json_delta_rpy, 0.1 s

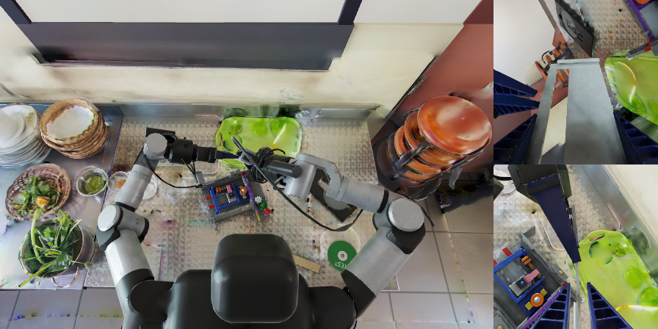R 474 -20 257, 48 58 -66, 87 -39 29, 20. L 502 33 226, 3 -92 -40, 44 37 -82, 85. Camera 44 -2 1171, 41 -2 -91, 0 -100 2

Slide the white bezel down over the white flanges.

{"right": {"position": {"x": 1.2, "y": 1.2, "z": -2.1}, "grip": 0.19}, "left": {"grip": 0.43}}
